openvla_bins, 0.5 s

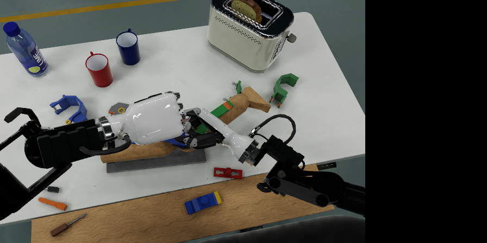R -18 26 690, -91 4 -41, -21 -90 38, 15, tips -58 128 174, -66 168 193, -64 126 142, -82 132 131, -102 138 120. L -27 10 638, 18 16 97, 96 -24 -14, 22, tips 20 126 183, 21 185 193, 28 136 142, 50 141 136, 71 145 129. Camera 867, 0 -46 -89

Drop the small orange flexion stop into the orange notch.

128 128 128 128 128 128 0 128 128 128 128 128 128 128 128 128 128 128 128 128 128 128 131 131 140 129 125 130 79 128 128 128 128 128 128 128 128 128 128 128 128 128 128 128
